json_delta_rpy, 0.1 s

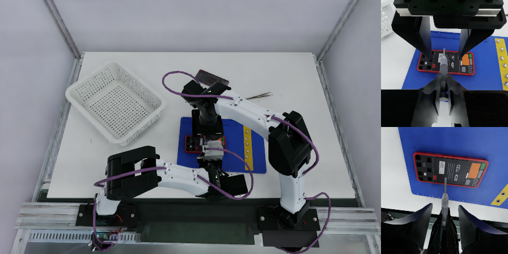R 256 -30 98, 12 2 -99, 7 -100 -1, 52. L 212 -32 85, 97 10 -23, 10 -99 1, 14. Camera -157 15 946, 48 1 -88, 2 -100 -1

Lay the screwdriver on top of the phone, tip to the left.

{"right": {"position": {"x": -1.3, "y": 0.5, "z": -3.6}, "rotation": {"roll": -0.2, "pitch": 0.0, "yaw": 0.1}, "grip": 0.43}, "left": {"grip": 0.00}}
